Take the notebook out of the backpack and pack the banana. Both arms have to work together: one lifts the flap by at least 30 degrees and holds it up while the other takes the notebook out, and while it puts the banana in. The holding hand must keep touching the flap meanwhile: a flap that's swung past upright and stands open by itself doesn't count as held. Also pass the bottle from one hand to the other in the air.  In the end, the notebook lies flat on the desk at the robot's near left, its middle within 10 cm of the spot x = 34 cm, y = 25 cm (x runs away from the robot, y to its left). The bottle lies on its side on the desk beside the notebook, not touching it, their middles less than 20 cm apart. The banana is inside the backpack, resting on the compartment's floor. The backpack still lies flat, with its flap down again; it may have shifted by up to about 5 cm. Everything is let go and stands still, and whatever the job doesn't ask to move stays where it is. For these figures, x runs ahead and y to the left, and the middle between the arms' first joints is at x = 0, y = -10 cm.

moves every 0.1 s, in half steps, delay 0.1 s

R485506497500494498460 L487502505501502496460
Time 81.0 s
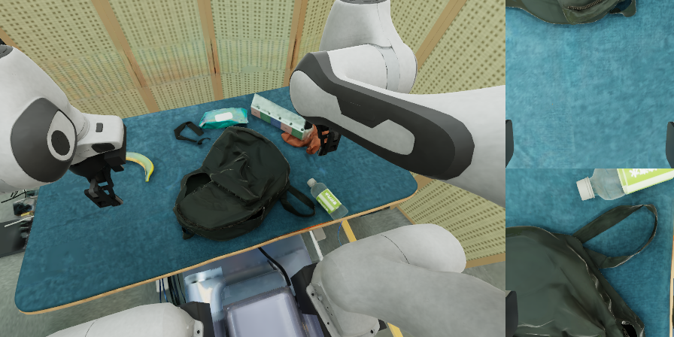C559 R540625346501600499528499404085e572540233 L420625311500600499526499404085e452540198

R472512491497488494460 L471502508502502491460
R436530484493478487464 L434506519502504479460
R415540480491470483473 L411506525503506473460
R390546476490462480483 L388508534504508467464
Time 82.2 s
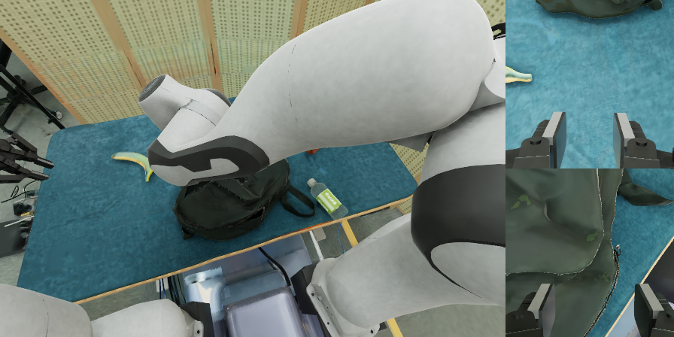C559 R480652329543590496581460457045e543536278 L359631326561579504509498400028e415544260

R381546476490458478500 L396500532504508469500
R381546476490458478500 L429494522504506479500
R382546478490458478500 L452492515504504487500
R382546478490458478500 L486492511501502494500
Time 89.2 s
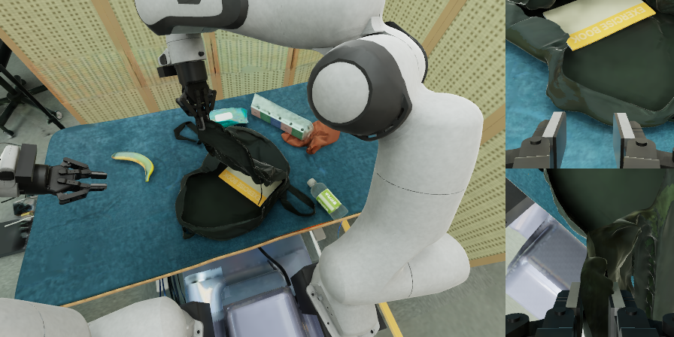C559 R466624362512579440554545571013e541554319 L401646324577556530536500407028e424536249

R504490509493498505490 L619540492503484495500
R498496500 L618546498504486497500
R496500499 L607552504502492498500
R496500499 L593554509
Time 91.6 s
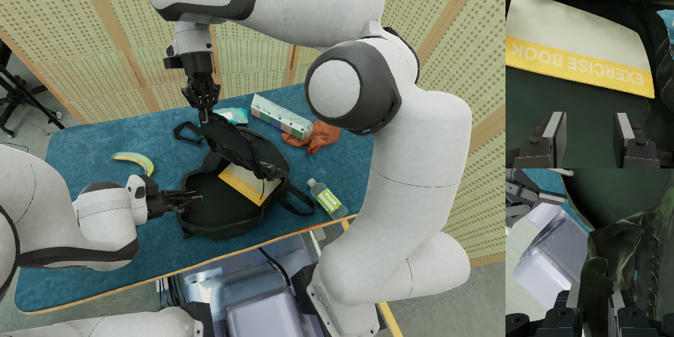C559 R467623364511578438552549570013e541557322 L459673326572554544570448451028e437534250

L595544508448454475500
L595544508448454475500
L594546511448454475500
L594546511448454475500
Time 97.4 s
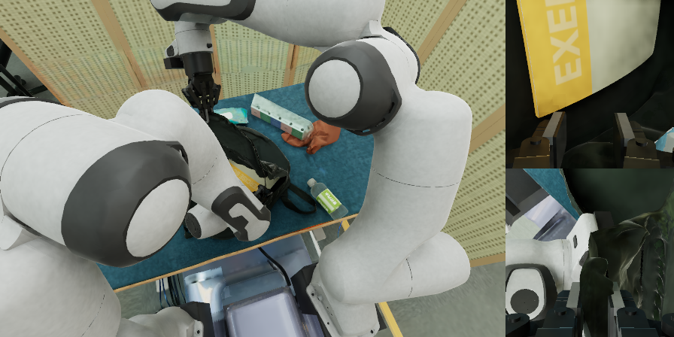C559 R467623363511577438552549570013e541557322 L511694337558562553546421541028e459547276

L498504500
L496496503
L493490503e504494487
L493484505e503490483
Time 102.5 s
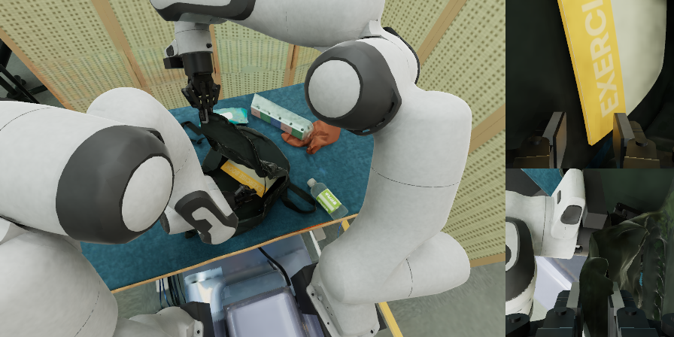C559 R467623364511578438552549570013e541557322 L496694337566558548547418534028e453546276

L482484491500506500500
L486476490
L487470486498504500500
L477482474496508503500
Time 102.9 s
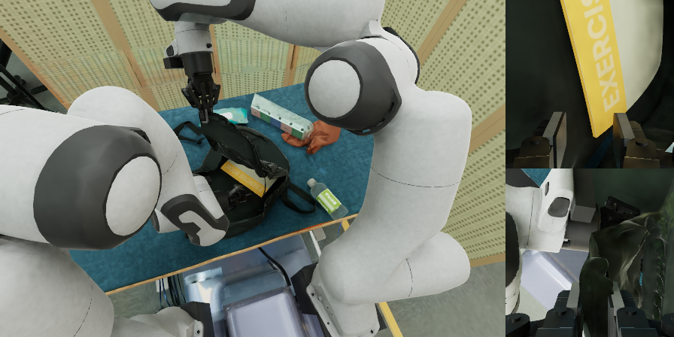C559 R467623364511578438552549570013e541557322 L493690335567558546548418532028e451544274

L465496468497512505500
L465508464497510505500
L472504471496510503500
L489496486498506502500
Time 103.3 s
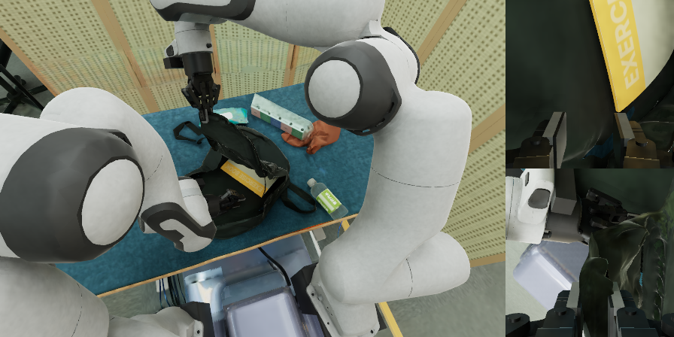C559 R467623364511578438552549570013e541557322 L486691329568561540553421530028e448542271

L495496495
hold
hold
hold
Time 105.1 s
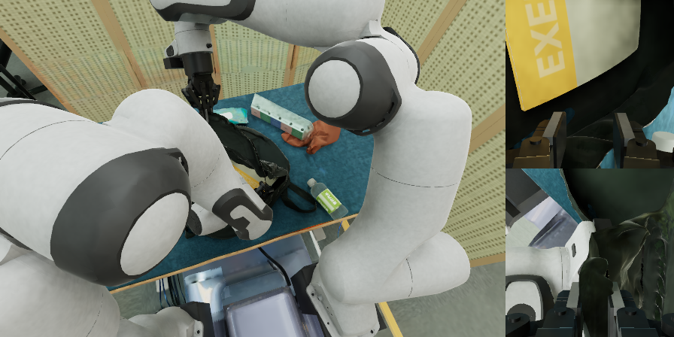C559 R467623364511577438552549570013e541557322 L512691339559561553546421541028e460546274

L500530500
L496526501
L497508507500498500500
L493498507500496500500
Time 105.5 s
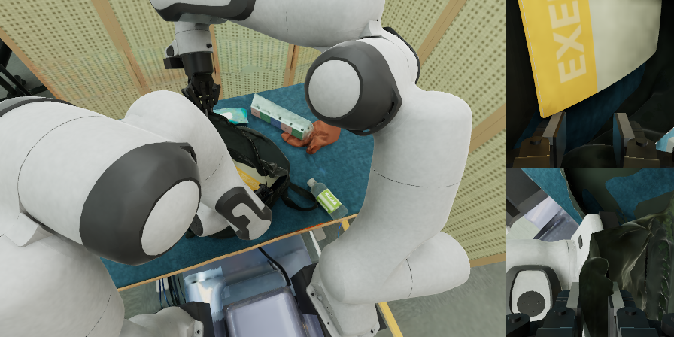C559 R467623364511578438552548570013e541557322 L512695339558562553546421541028e461548276

L489498508500494500500
L487494507
L487490505500496500500
L486488503
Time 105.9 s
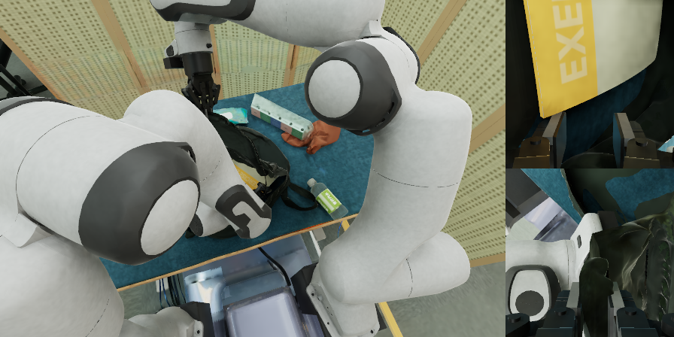C559 R467623364511578438552549570013e541557322 L510694340557562555545421543028e461547276

L486488503
L489492504
L489494504
L495496497500504500500
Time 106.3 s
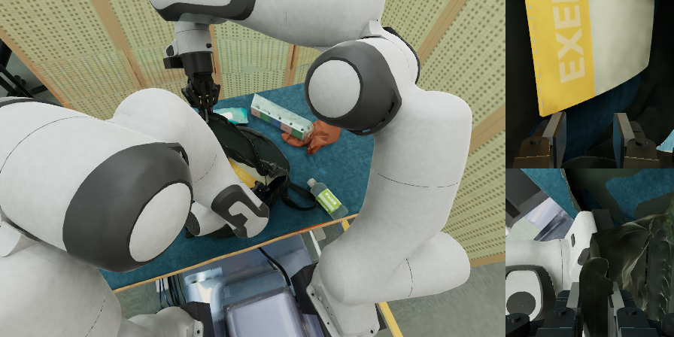C559 R467623364511578438552549570013e541557322 L508692341556562555544421543028e460546274

L500498490500506500500e506496491
L490498480500510498500e502494487
L481498473500514498500
L461500479500508498500
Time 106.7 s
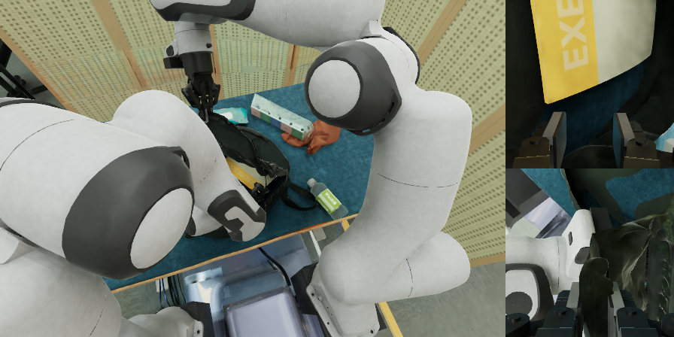C559 R467623364511578438552549570013e541557322 L507693336560562551547422540028e460545273

L458502492502498498500
L471508508500488500500
L481512520498482502500
L494512520499488504500
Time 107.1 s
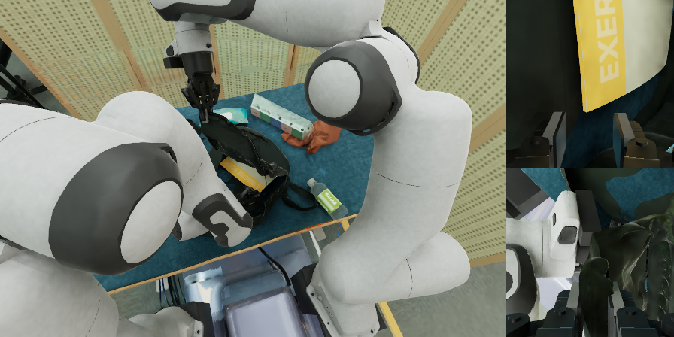C559 R467623364511578438552549570013e541557322 L500694337556562555544422544028e458545273

L502512508
L500506500
hold
hold
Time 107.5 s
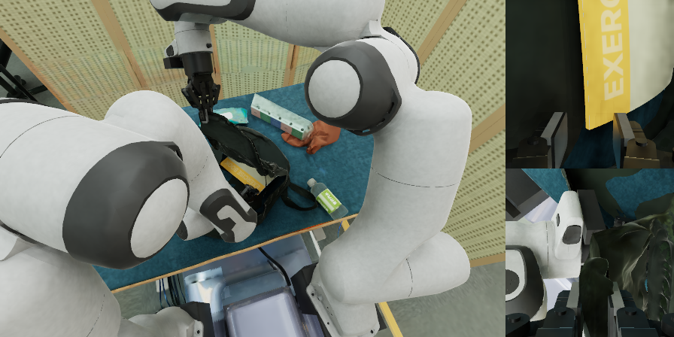C559 R467623364511577438552549570013e541557322 L500695338555563555545422545028e459546274

hold
hold
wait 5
L502500508
L505498515502500498500
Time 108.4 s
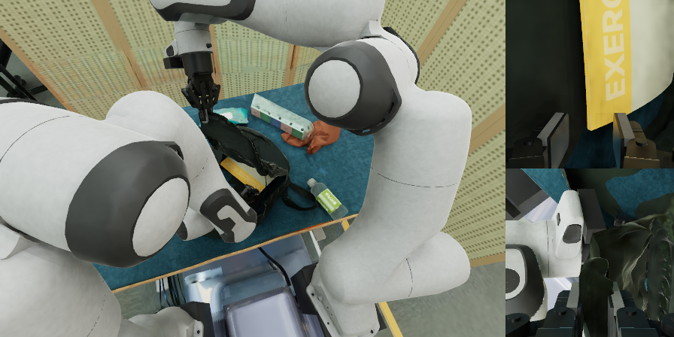C559 R467623364511578438552549570013e541557322 L500695338554563555544422545028e459546275

L512498518
L515500515
L515500513
L515500513
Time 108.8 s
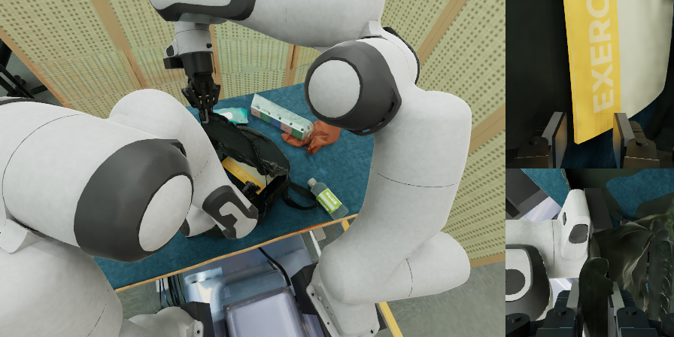C559 R467623364511578438552548570013e541557322 L502695342555562556544422544028e459547276

L511500506
L506500501
L506500497
L506500497
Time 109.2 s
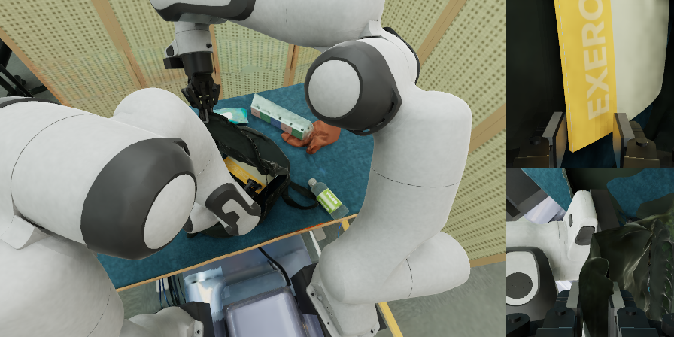C559 R467623364511577438552549570013e541557322 L503695343555562556544422544028e460547276

L504500497
L506500497
L504500497
L502500500
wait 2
L500500500502500500472
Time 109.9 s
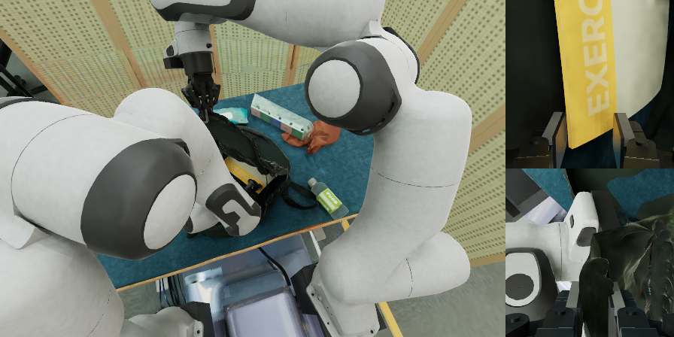C559 R467623364511577438552549570013e541557322 L503695343555562556544422544028e460547276

L500500500502500500472
L500498500502500500475
L498496502500500500484
L498496500500500500491
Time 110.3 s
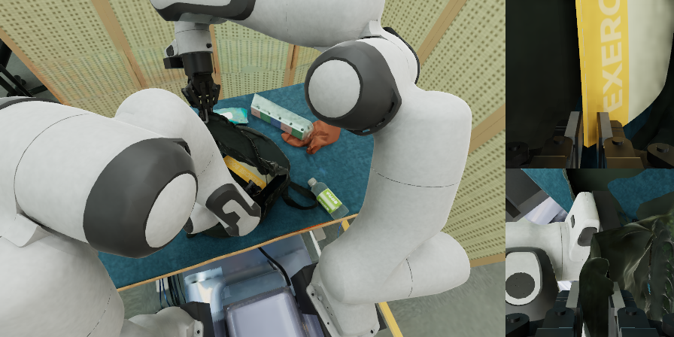C559 R467623364511577438552549570013e541557322 L503695343555562556544421544008e460547277

L500498500500500500491
L500500498500500500491
hold
L489498498500508498492
L479498496498518498492
L464498495495528497492
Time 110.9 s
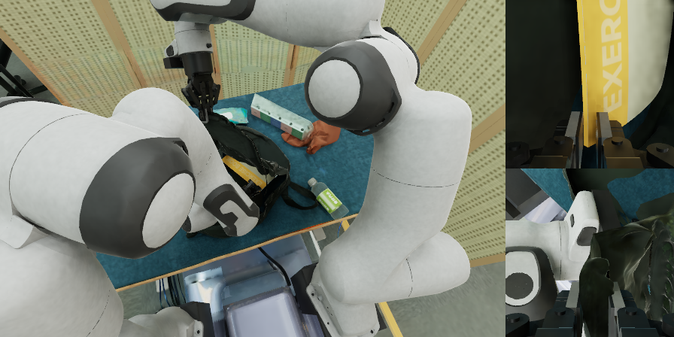C559 R467623364511578438552549570013e541557322 L501694343559562552546421541008e458547277

L458498494495530497492
L460496491495532495492
L460496491495532497492
L460496491493534497492
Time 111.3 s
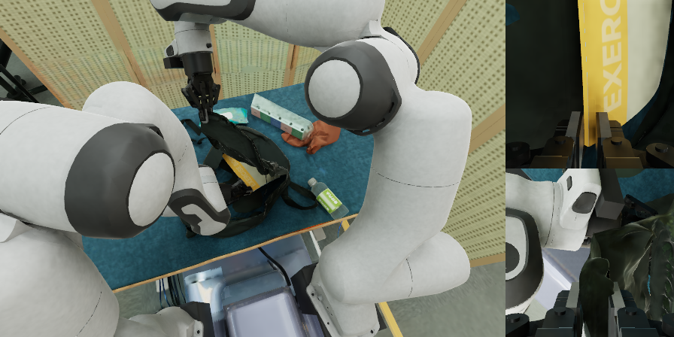C559 R467623364511578438552549570013e541557322 L493694341570561536553421532008e452547278

L460496493493534497492
L460496491493534495493
L458498492495534495493
L455494488493536495493
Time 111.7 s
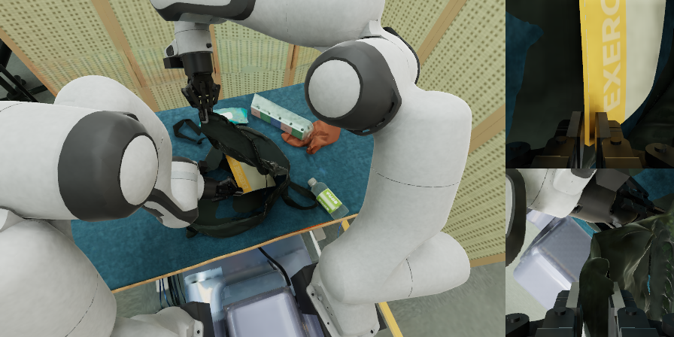C559 R467623364511578438552549570013e541557322 L485692339578560515557421521007e447548280

L453492487493536495493
L450490485493536495493
L450490485493536493493
L452484483492538491493
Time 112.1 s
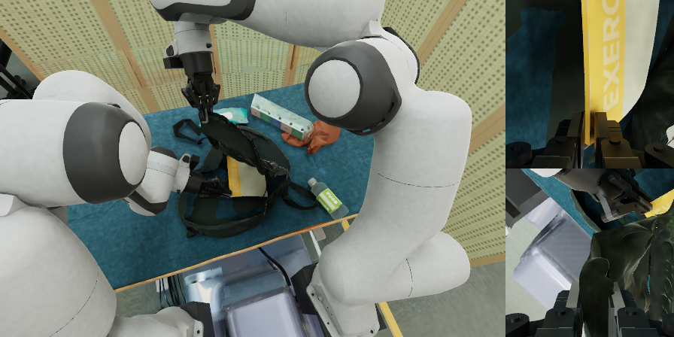C559 R467623364511578438552549570013e541557322 L475690336581557492558419508006e442550284

L452480481492538489493
L451470477489536486494
L448464473489534484494
L448452473488522482494
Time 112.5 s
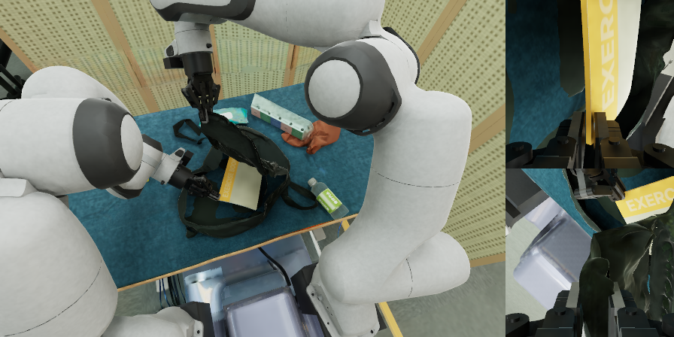C559 R467623364511578438552549570013e541557322 L465684330581548467550414499006e437553287

L448442471488508482494
L447432459489492486494
L446426453492480489494
L438430441494472491494
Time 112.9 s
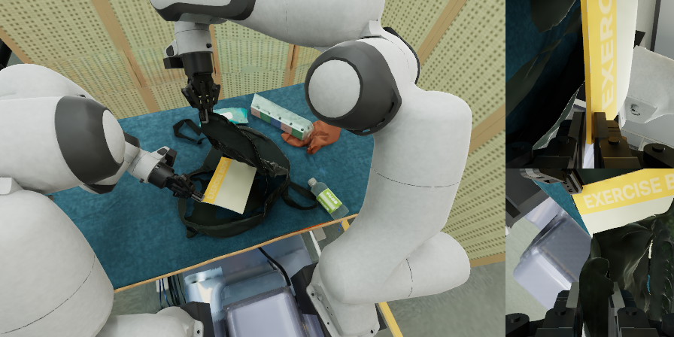C559 R467623364511578438552549570013e541557322 L454671323587536467540409508006e431551283

L426440435496470491494
L402470435502480491494
L388490438507488493494
L381504441507492493494
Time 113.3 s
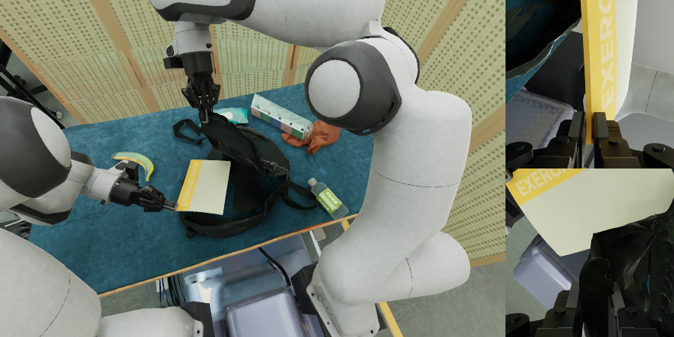C559 R467623364511578438552549570013e541557322 L434663310594531483533406513006e422546273

L381504441507492493494e438524504
L379502442507492493494e433526503
L379500444507492493494
L381502441506492491494
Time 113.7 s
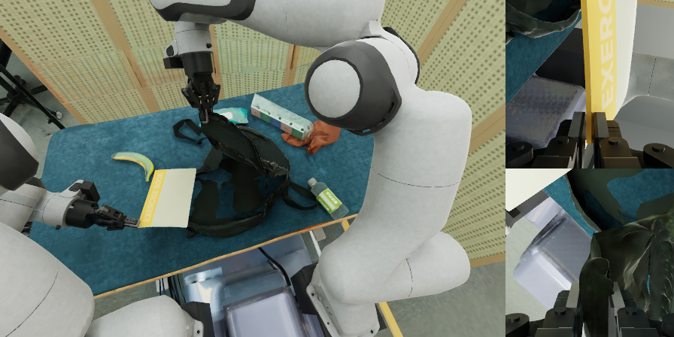C559 R467623364511578438552549570013e541557322 L409663297596526492527404510006e410551273

L381504443507492493494
L384516447507492495494
L389526450506494499494
L422558466500498508494
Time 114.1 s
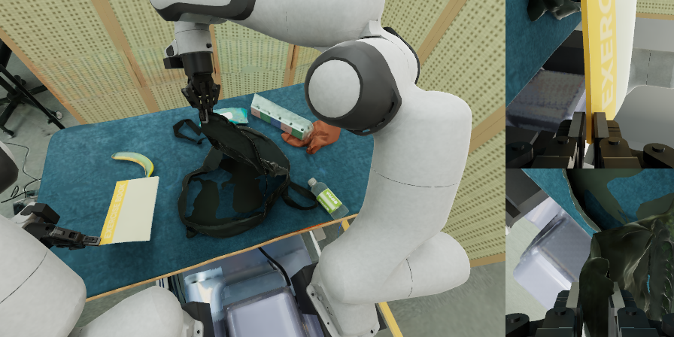C559 R467623364511578438552549570013e541557322 L386667285597524500524403506006e397560275

L445578480497500515494
L468586492496500519494
L473584495496498519494
L483570497495498525494
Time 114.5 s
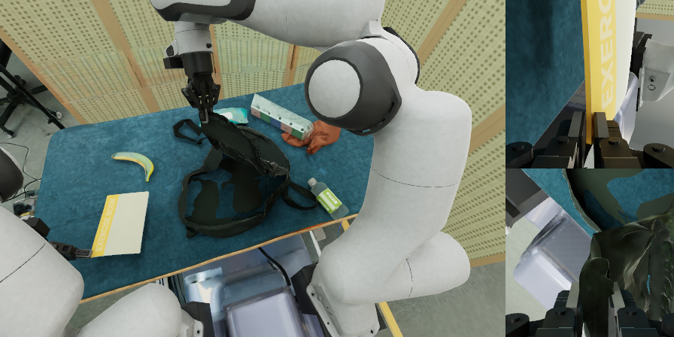C559 R467623364511578438552549570013e541557322 L377684282593536500536407509006e392567277

L492556500493498528494
L503538504495498525494e523476502
L502532502496498521494e518480499
L498522498496498511494
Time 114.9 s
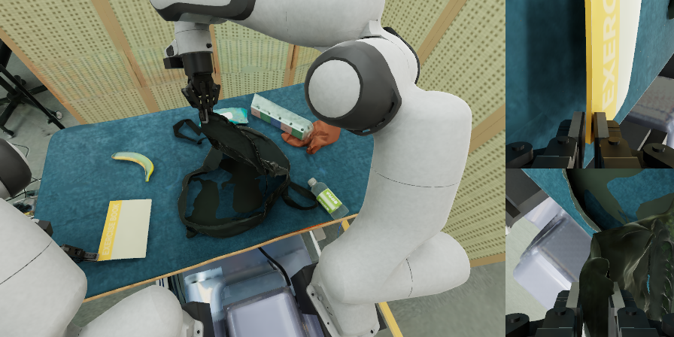C559 R467623364511578438552549570013e541557322 L376693282586551500551415512006e394567279

L500510500
L498504500
L498504500
L498504500
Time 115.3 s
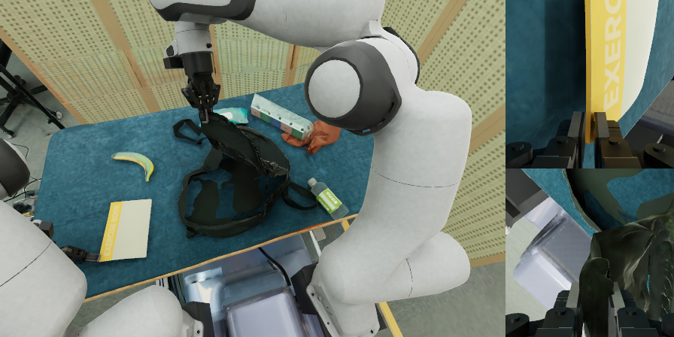C559 R467623364511578438552549570013e541557322 L376694282585552500552415513006e394566278

L498504500
hold
hold
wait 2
L502496500505504503539
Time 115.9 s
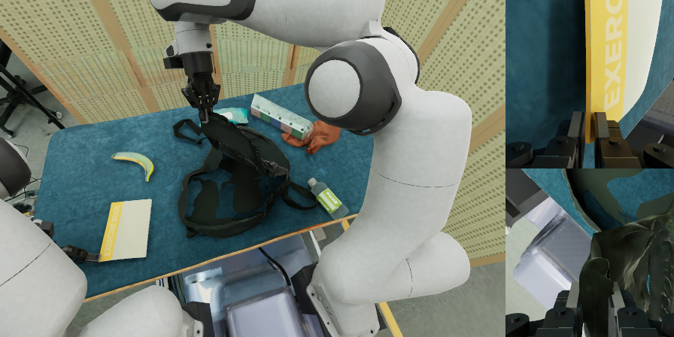C559 R467623364511578438552549570013e541557322 L376694282585552499552416514006e395565278

L506494501511506506539
L512488500516508507537
L514484497515508505529
L491488498511506506521
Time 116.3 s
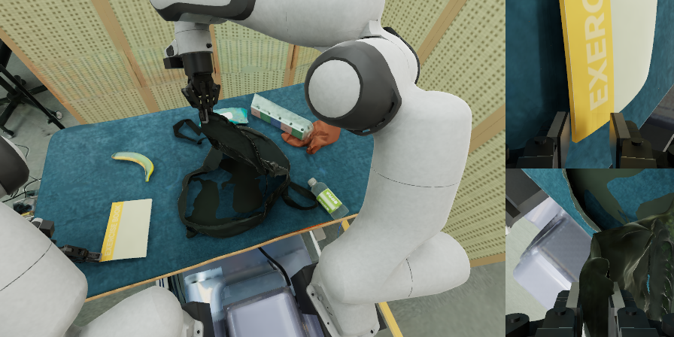C559 R467623364511578438552549570013e541557322 L377693282583556500556418503032e396563277

L471490497507506505512
L469466498504502509500
L479440498503500514500
L496412511503496524500
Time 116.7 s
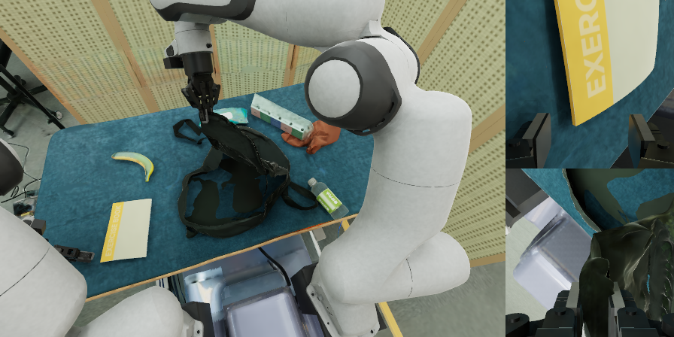C559 R467623364511578438552549570013e541557322 L371688282578563500563422500044e401556272

L506406521504492530500
L528442562509474537500
L540480592512460542500
L553510618515452546500
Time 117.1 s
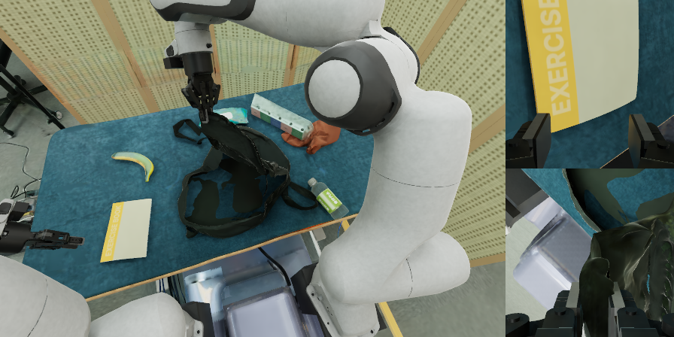C559 R467623364511578438552549570013e541557322 L373675295557581516580441510044e417541257

L555512630517448548500
L552510635520446549500
L553512630518446550500
L552512635516446550500
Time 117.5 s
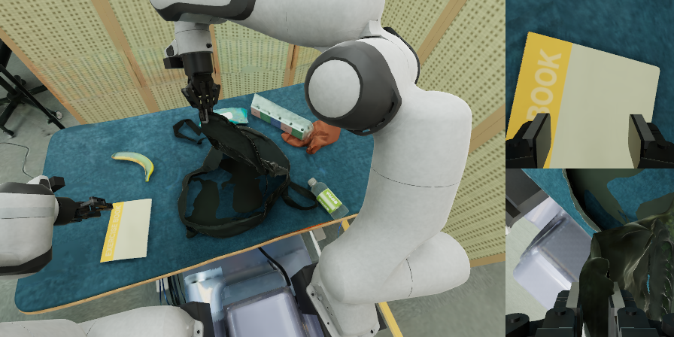C559 R467623364511578438552549570013e541557322 L383676321516590540587468537044e429535249

L525504609516456540500
L519504586515462534500e529524588
L537510566507468527500e530526580
L543518555505470524500e540528580
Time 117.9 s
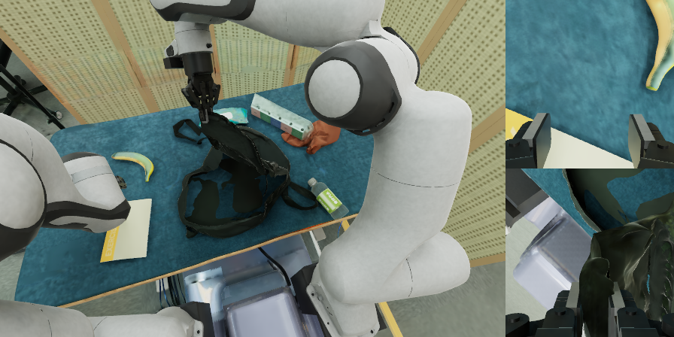C559 R467623364511578438552549570013e541557322 L385677336491587548583480552044e435538260

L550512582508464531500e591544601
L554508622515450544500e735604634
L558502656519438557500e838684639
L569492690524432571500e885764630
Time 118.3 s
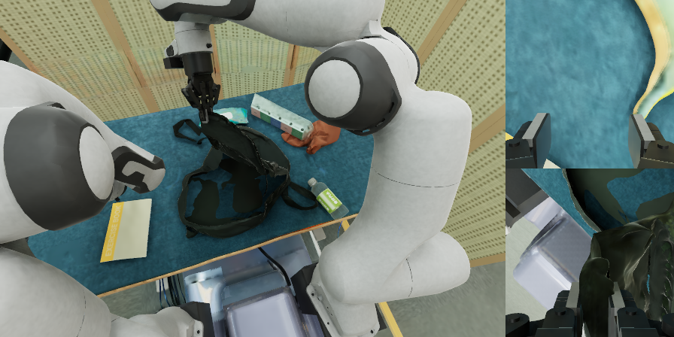C559 R467623364511578438552549570013e541557322 L390683342473586543573489567044e451549274

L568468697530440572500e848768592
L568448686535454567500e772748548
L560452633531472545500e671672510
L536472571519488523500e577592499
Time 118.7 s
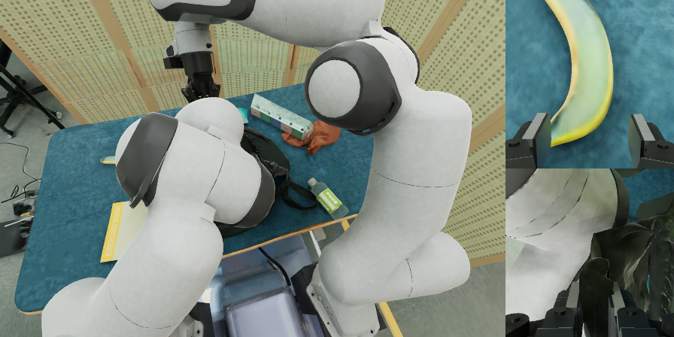C559 R469623364513578438553547570014e541557322 L398682364438569538556504583044e484573288

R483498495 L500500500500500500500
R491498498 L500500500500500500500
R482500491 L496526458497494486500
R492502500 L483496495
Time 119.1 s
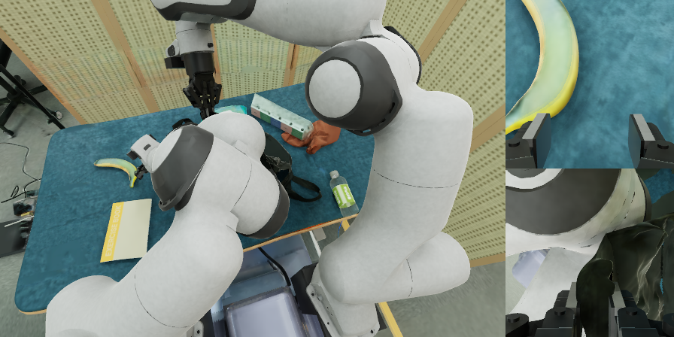C559 R467623363512577438552549570013e541557321 L396682361438569537552501585044e489578288

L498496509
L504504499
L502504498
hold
